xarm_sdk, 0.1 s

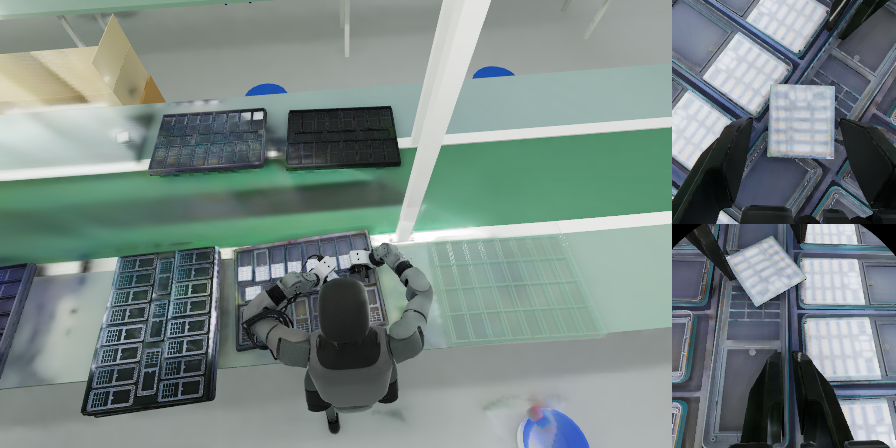R 313 -32 16, -7 70 -71, 100 10 -1, 6. L 284 56 28, 37 -45 -81, -77 -64 0, 61. Camera -150 19 1161, 50 0 -87, -5 -100 -3
right.set_servo_cartesian([312.8, -32.4, 15.9, -179.3, -44.8, 95.1])
right.set_gripper_position(67)
left.set_servo_cartesian([284.4, 56.0, 27.6, -179.8, -35.6, -50.5])
left.set_gripper_position(639)

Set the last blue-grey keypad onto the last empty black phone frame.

right.set_servo_cartesian([312.8, -32.5, 15.7, -179.3, -44.7, 95.0])
right.set_gripper_position(59)
left.set_servo_cartesian([283.6, 53.6, 21.8, -179.8, -35.8, -51.1])
left.set_gripper_position(642)
